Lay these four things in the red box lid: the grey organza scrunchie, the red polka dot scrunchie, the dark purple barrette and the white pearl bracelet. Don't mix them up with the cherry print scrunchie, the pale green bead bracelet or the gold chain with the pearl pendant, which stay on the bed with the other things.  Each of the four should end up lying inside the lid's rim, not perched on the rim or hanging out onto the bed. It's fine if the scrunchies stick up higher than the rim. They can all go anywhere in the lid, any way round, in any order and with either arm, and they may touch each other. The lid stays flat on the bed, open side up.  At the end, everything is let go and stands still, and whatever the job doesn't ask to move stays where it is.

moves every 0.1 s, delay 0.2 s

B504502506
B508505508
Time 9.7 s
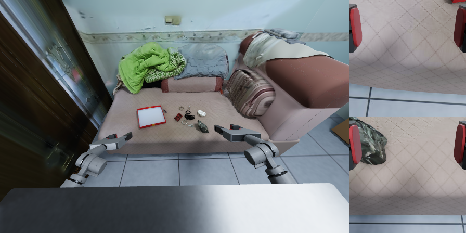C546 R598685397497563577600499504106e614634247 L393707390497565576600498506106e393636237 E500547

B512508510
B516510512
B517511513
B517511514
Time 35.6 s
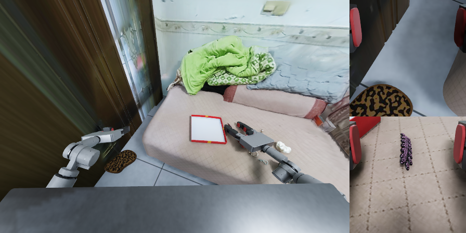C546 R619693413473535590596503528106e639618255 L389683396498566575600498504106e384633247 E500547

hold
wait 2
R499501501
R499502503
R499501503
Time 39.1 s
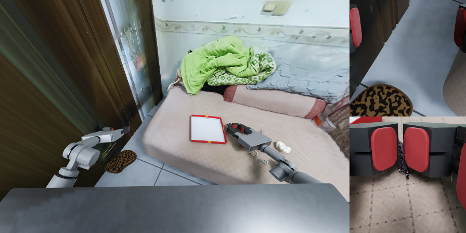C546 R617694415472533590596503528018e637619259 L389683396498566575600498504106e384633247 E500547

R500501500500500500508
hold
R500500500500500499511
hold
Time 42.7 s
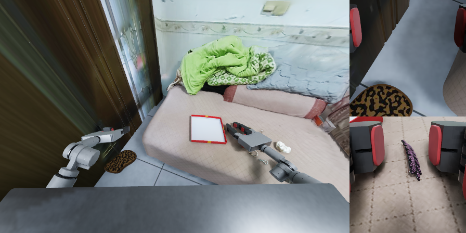C546 R617694415472534590596503528052e637619258 L389683396498566575600498504106e384633247 E500547

hold
hold
R500500500500500500508
hold
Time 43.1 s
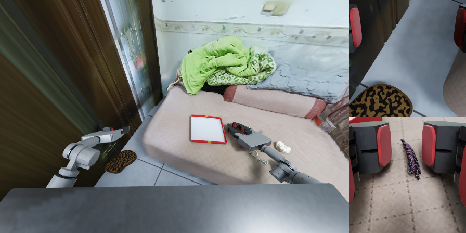C546 R617694415472533590596503528050e637619258 L389683396498566575600498504106e384633247 E500547

hold
R500500500500500500511
hold
hold
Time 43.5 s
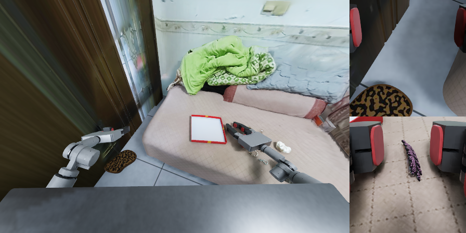C546 R617694415472533590596503528058e637619258 L389683396498566575600498504106e384633247 E500547

R500501500500500500514
hold
hold
R500501500500500500514
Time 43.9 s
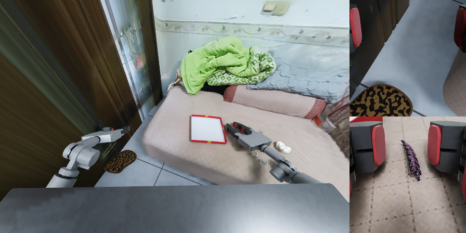C546 R617694415472533590596503528049e637619258 L389683396498566575600498504106e384633247 E500547

hold
hold
R500500500500500500510
hold
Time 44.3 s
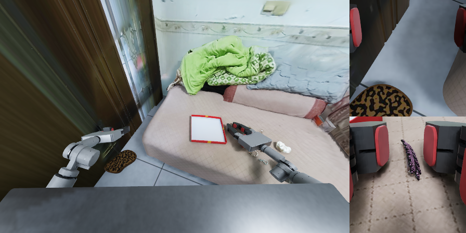C546 R617694415472533590596503528052e637619258 L389683396498566575600498504106e384633247 E500547

R500501500500500500507
hold
hold
hold
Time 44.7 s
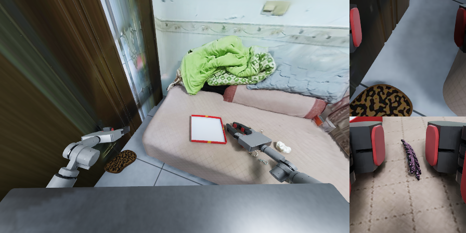C546 R617694415472533590596503528055e637619258 L389683396498566575600498504106e384633247 E500547

hold
R500500500500500500505
hold
hold
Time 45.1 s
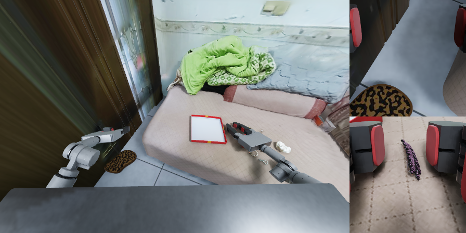C546 R617694415472533590596503528056e637619258 L389683396498566575600498504106e384633247 E500547

R500500500500500500506
R500500500500500500508
hold
R500500500500500500508
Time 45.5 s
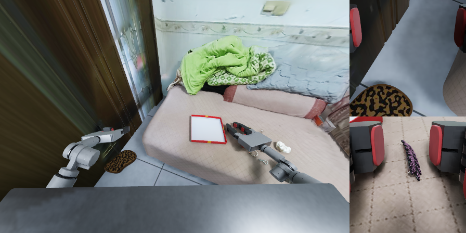C546 R617694415472533590596503528053e637619258 L389683396498566575600498504106e384633247 E500547

R500500500500500500505
hold
R500501500500500500511
hold
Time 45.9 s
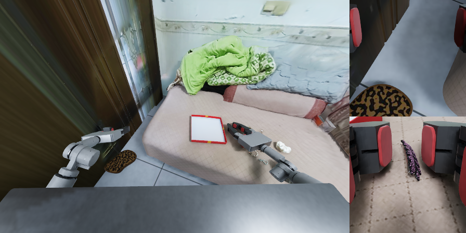C546 R617694415472533590596503528049e637619258 L389683396498566575600498504106e384633247 E500547

hold
R500500500500500500512
hold
hold
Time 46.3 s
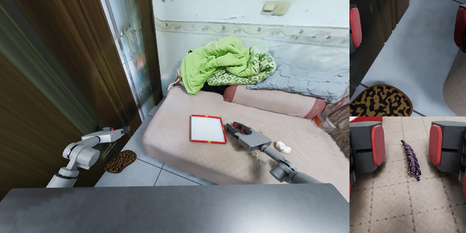C546 R617694415472533590596503528058e637619258 L389683396498566575600498504106e384633247 E500547

R500501500500500500511
hold
R501500499500500500483
R502501498500500500483
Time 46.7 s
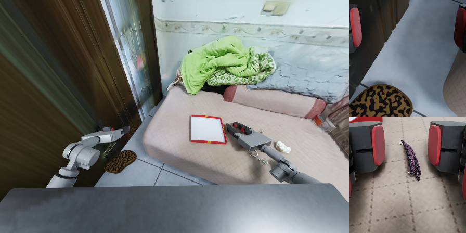C546 R617694415472533590596503528049e637619258 L389683396498566575600498504106e384633247 E500547

R502500498500500500486
R502501498500500500483
R501502499500500500496
R500501500500500500491
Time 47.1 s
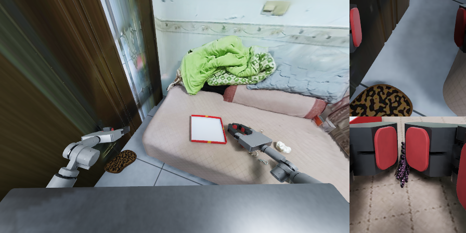C546 R618694415472533590596503528009e637619258 L389683396498566575600498504106e384633247 E500547

R500501501
hold
hold
hold
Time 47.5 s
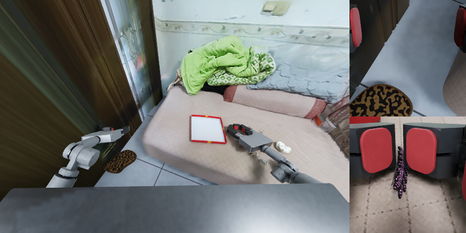C546 R618695414472534590596503528002e637619258 L389683396498566575600498504106e384633247 E500547

hold
R500492500
R500484500
R489473501499498499498
R476463504499496499498
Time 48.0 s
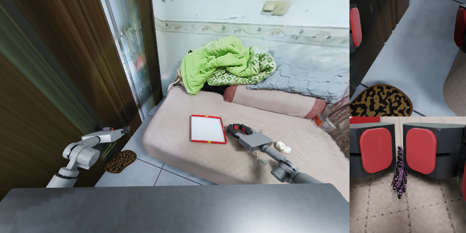C546 R618693414473534590596503528002e638618257 L389683396498566575600498504106e384633247 E500547

R455471507500495499498
R437482510500495499498
R428489512499494499498
R430497510499494499498
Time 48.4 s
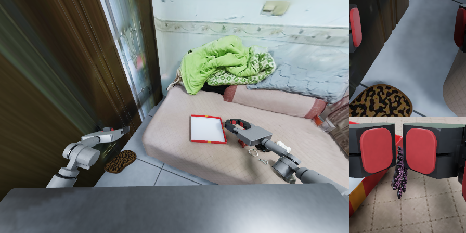C547 R606681416469535588594502533002e643615255 L389683396498566575600498504106e384633247 E500547

R429496513500494499498
R430498512499494499498
R436504511499494500498
R444511510500494500498
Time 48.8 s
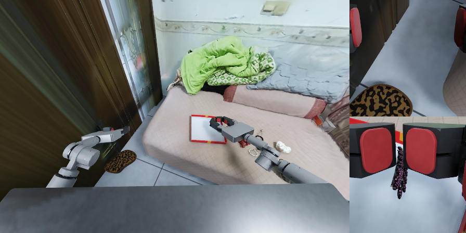C547 R575679420461537584591501541002e635619262 L389683396498566575600498504106e384633247 E500547

R463518507500495500498
R480527503500496499498
R490521501
R497516501
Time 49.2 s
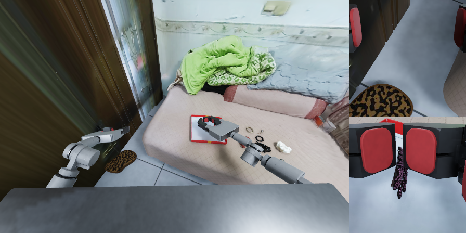C546 R554685423454538581587501549002e624620271 L389683395498566575600498505106e384633247 E500547

R499508500
hold
hold
hold
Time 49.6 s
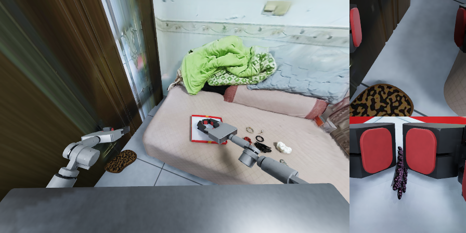C546 R555692423455538580587500549002e620621273 L389683396498566575600498504106e384633247 E500547

R500499501500500500540
R500498500500500500540
R502489497500500500540
R503480495500500500540
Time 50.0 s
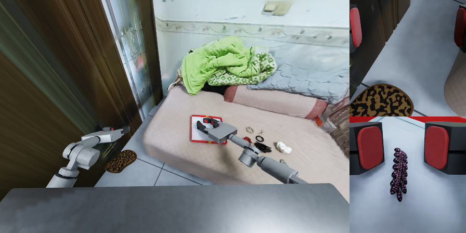C546 R554691424454538580587500549037e621621272 L389683396498566575600498504106e384633247 E500547

R520476481500501500540
R535476468500503500526
R549486458500506500512
R553495454500508500500
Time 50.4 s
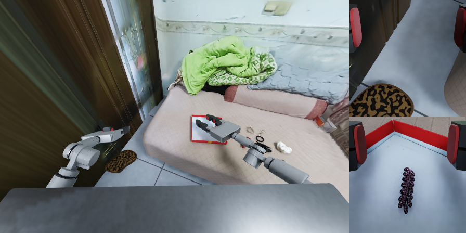C547 R557681419454536581587501549101e629620265 L389683396498566575600498504106e384633247 E500547

R554500450501509499500
R552503450501510500500
R553501452501512500500
R554500453502513500500
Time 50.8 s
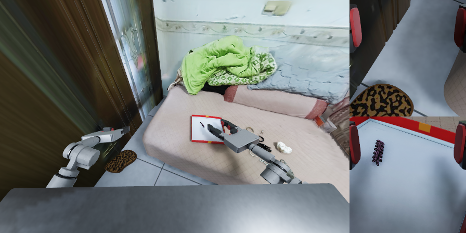C547 R581677400464535587593500538106e636622239 L389683396498566575600498504106e384633247 E500547

R553501450502513500500
R550498452502513501500
R550499452502513501500
R550499452502512500500
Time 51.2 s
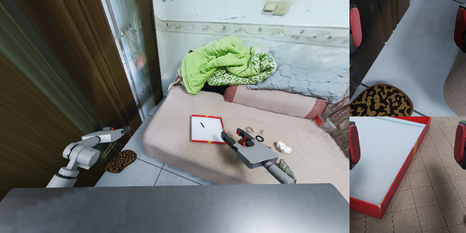C547 R603677380481533593598500520106e626622211 L389683396498566575600498504106e384633247 E500547

R551499453502512500500
R550499454502512501500
R540502462501511501500e461493481
R534504469501510501500e459498490
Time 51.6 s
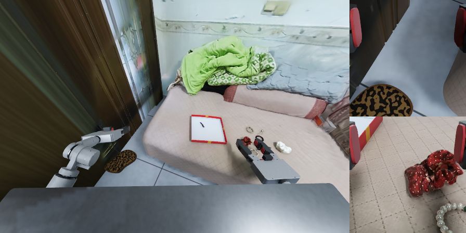C547 R625676360498529596600500502106e611617193 L389683396498566575600498504106e384633247 E500547

R520507482501508500500
R511510492502508500500
R503506498501504500500
hold
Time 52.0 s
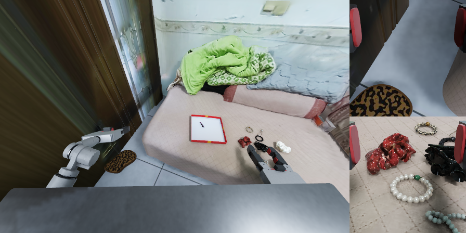C547 R637678349511528595599501488106e598616188 L389683396498566575600498504106e384633247 E500547

hold
hold
hold
R502507500
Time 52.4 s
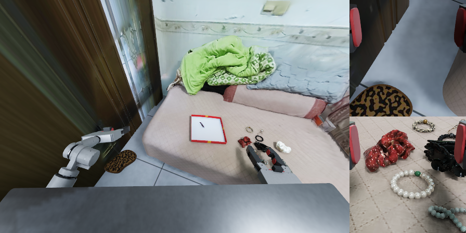C547 R637679349513527595599502486106e593617190 L389683396498566575600498504106e384633247 E500547

R503515500
R503522501501499500500
R502527503
R501525504e496513518
R501518505e494511517
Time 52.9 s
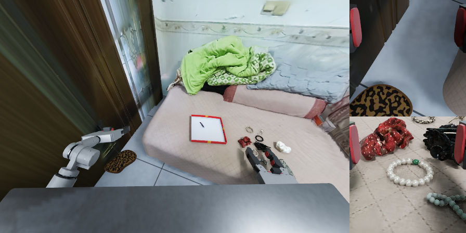C547 R638687349513527595599502486106e594619193 L389683396498566575600498504106e384633247 E500547

R500511504
R500507503
R500504502
hold
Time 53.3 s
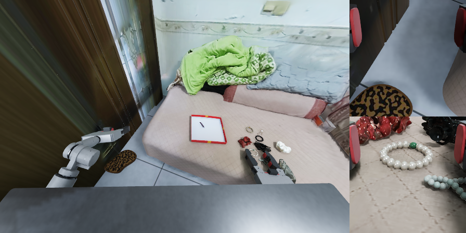C547 R639693351513527596599501487106e593623199 L389683396498566575600498504106e384633247 E500547

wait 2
R500501501
R500501502
R500501503
R500501503
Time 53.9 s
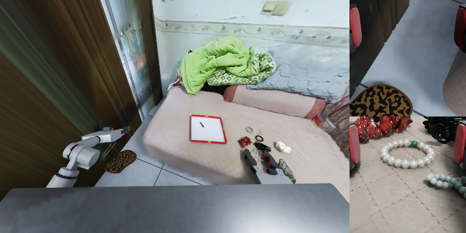C547 R639694351512526596599501487106e593624200 L389683396498566575600498504106e384633247 E500547

R500502502
R500503500
R500503500e494503505
R500503501e493504506
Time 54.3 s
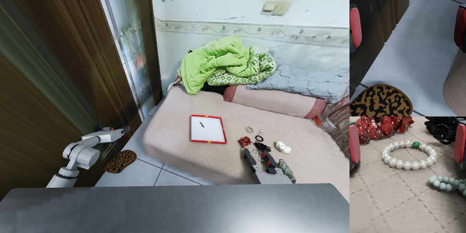C547 R639694352512526596599502487106e593624201 L389683396498566575600498504106e384633247 E500547

R500502501
R500502500
R500503500
R500503500
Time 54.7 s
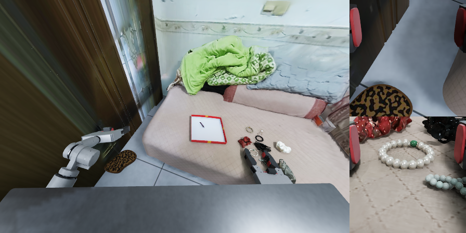C547 R639695352512526596599502487106e591625202 L389683396498566575600498504106e384633247 E500547

R500500500
hold
hold
hold
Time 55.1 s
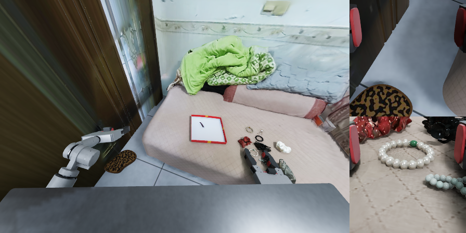C547 R639695352512526596599502487106e591625202 L389683396498566575600498504106e384633247 E500547

hold
R500501501500500501491
R500502503500500501491
R501501502500500500483
R500501501500500500483
R500502501500500500483
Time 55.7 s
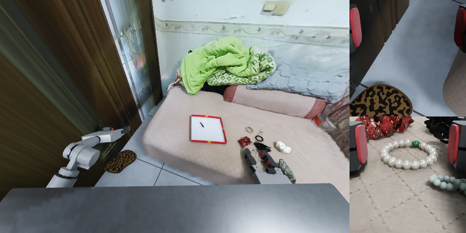C547 R639695353512526596599502487082e591625203 L389683396498566575600498504106e384633247 E500547

R500502501500500500483
R501502501500500500483
R500501501500500500483e496502504
R500500500500500500483e495502503
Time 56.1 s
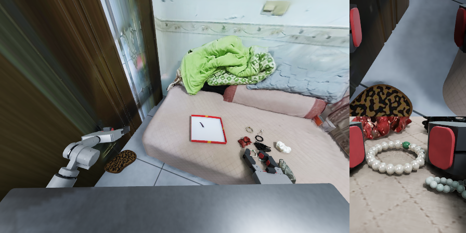C547 R639695354512525596599502487046e592626203 L389683396498566575600498504106e384633247 E500547

R499501500500500500483
R500501500500500500483
R500500501500500500491
R500500500500500500491
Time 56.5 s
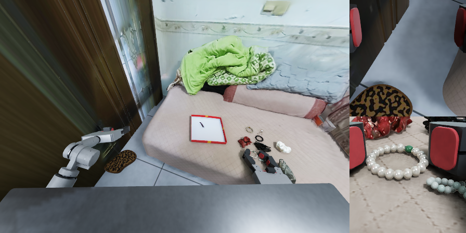C547 R639695354512525596599501487037e591626204 L389683396498566575600498504106e384633247 E500547

R500500500500500500491
R500492500
R500483500
R490471506496500501490
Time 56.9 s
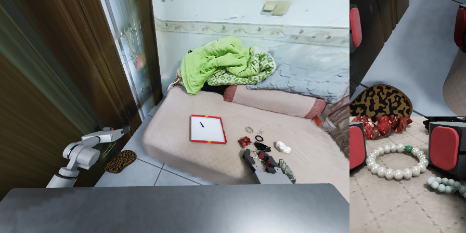C547 R639695354512526596599502487037e591626203 L389683396498566575600498504106e384633247 E500547

R480462512493500501490
R463473519491500501490
R446478531490499501490
R444486533489499501490
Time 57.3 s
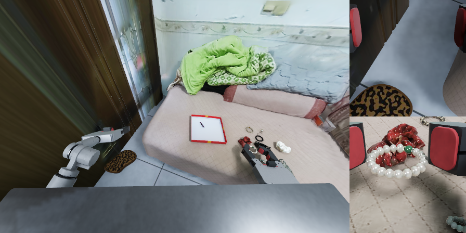C547 R632683358512532594599502487037e593622198 L389683396498566575600498504106e384633247 E500547

R441490535488499501490
R441491536487500501490e516527564
R439496534487499501490e485529577
R437493538488499503490
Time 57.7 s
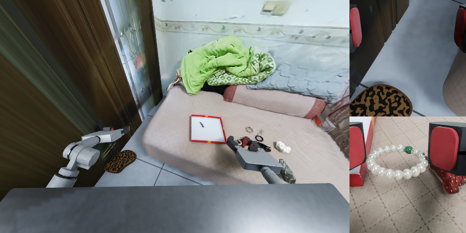C547 R608678371510549587599501488037e607625208 L389683396498566575600498504106e384633247 E500547

R439494538488500502490
R447506533489500502490
R454516528491499502490e481495562
R474526516492499501490e498495540
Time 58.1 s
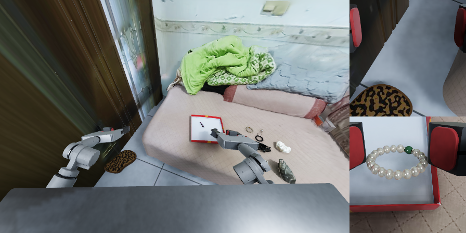C547 R582676386508563577599501489037e597633240 L389683396498566575600498505106e384633247 E500547

R492528508494500501490
R498522503497501501490
R500516501e510500503
R501507501e511500503
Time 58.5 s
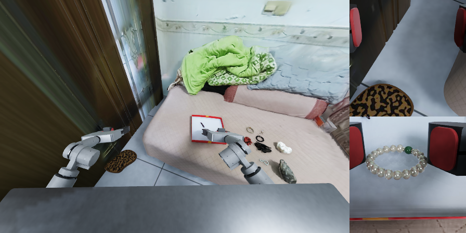C547 R573687391507572569599501489037e593631255 L389683396498566575600498504106e384633247 E500547

hold
hold
hold
hold
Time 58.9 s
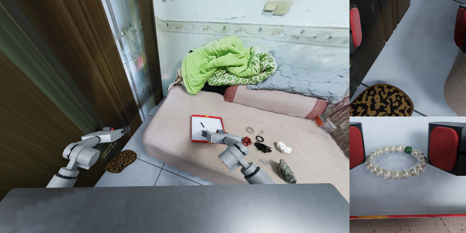C547 R572690391507572569599501489037e595631256 L389683396498566575600498504106e384633247 E500547

R500499500500500500540
R500498500500500500540
R500489498500500500540
R500481495500500500536
R514469489498506501528e503497513
R529463483496512503506e500494523
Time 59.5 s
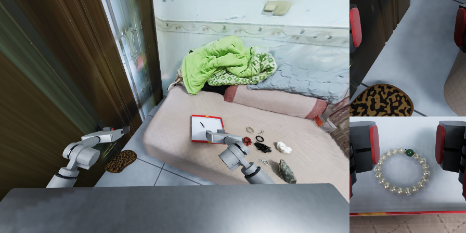C547 R573688391507572569599501489092e595631257 L389683396498566575600498504106e384633247 E500547

R547474480493518504500
R562485480492522505500
R565492482492524506500
R568496481491526506500e510486535
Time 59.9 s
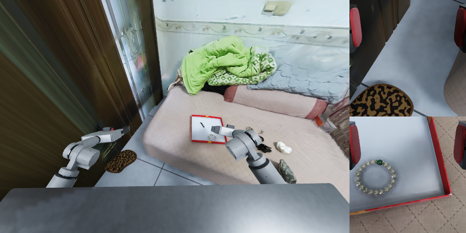C547 R588675384517577561595504469106e594628265 L389683396498566575600498504106e384633247 E500547

R565499482491526506500e515483538
R562501484491525506500
R552506487492524506500
R540511490492523506500
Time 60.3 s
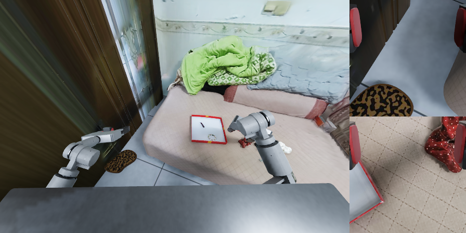C547 R616674377530586542576505435106e597622279 L389683396498566575600498504106e384633247 E500547

R522513496493520505500
R507514500494517504500
R501507502497508502500
hold
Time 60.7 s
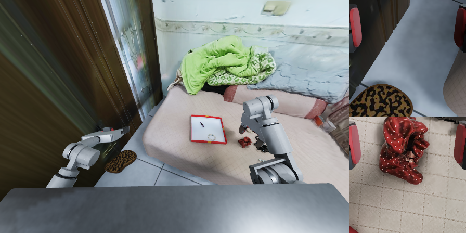C546 R632679373533592520551501414106e599614291 L389683396498566575600498504106e384633247 E500547

hold
hold
hold
R500505502501503500500
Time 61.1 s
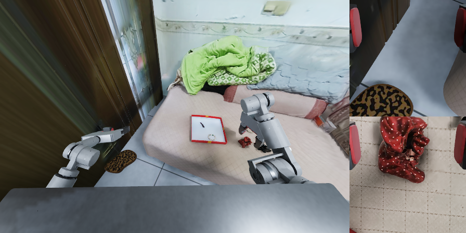C546 R632681373533593517547500412106e598611294 L389683396498566575600498504106e384633247 E500547

R501510504501505500500
R502519505500506500500
R502525504500507499500
R501522503500505500500
R501519501
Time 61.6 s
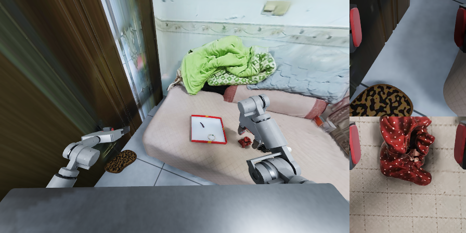C546 R632686375534593515540500408106e597611295 L389683396498566575600498504106e384633247 E500547

R501513500
R500508501
R500504500
Re505501499
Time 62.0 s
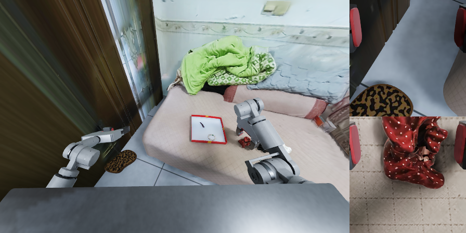C546 R631692377534593515538501408106e597611294 L389683396498566575600498504106e384633247 E500547

hold
hold
hold
hold
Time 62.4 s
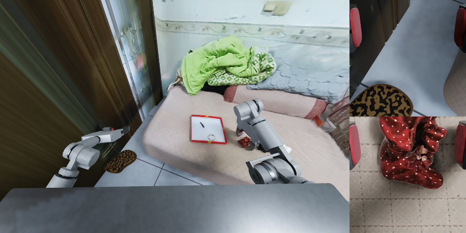C546 R631693376534593515538501407106e598611294 L389683396498566575600498504106e384633247 E500547

R502500501500500499491
R503500501500500499491
R503501501500500500483
R503501502500500500483
